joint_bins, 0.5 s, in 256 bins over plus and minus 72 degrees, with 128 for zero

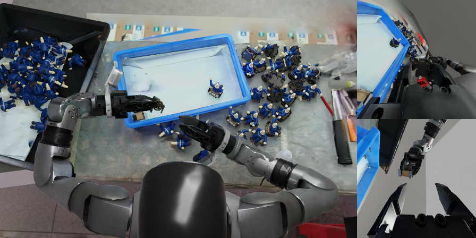R joints -30 -56 65 -19 -73 14 -41, 217 7 176, 34 90 28, -58 -4 81, 59. L joints -35 59 -11 7 -88 64 -45, 269 86 169, 16 -97 -18, -54 -24 81, 39. Camera -13 6 899, 31 2 -95, 4 -100 0

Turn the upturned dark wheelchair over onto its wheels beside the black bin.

123 130 127 134 131 120 125 188 132 124 133 125 124 129 129 0
